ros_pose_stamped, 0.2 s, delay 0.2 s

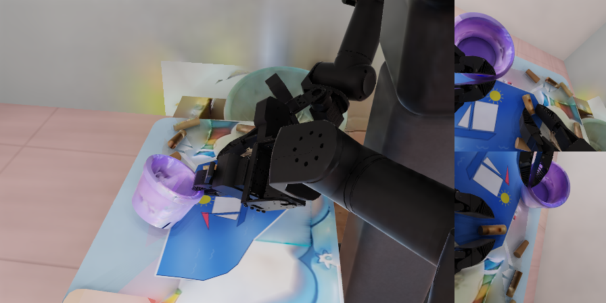R 295 -115 17, 82 34 -46, 39 -92 0, 37. L 322 8 62, 64 -49 -60, -76 -29 -58, 7. Camera 189 621 587, 11 -80 -58, -99 -14 0
right_pose: {position: {x: 0.2948, y: -0.1149, z: 0.0169}, orientation: {x: -0.838, y: -0.168, z: -0.509, w: 0.104}}
right_gripper: {position: 0.0366}
left_pose: {position: {x: 0.3215, y: 0.0080, z: 0.0625}, orientation: {x: -0.668, y: 0.593, z: -0.449, w: 0.035}}
left_gripper: {position: 0.0074}

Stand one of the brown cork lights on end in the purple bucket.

right_pose: {position: {x: 0.2969, y: -0.1146, z: 0.0149}, orientation: {x: -0.838, y: -0.167, z: -0.509, w: 0.104}}
right_gripper: {position: 0.0082}
left_pose: {position: {x: 0.3215, y: 0.0081, z: 0.0624}, orientation: {x: -0.667, y: 0.593, z: -0.449, w: 0.036}}
left_gripper: {position: 0.0000}
